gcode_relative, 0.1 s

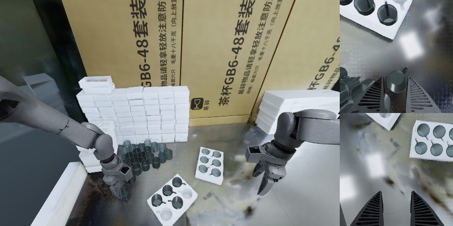R 389 -359 182, 1 0 -100, 98 -21 1, 74. L 419 264 57, -5 -13 -99, -92 40 0, 61. Base. Camera 51 24 778, 84 1 -55, 1 -100 0

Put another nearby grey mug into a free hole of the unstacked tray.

T1 G91 G1 X0.0 Y0.0 Z0.0 A0.0 B0.0 C0.0 S74.3
T2 G91 G1 X-0.1 Y2.1 Z-0.9 A-0.1 B0.1 C0.2 S55.8
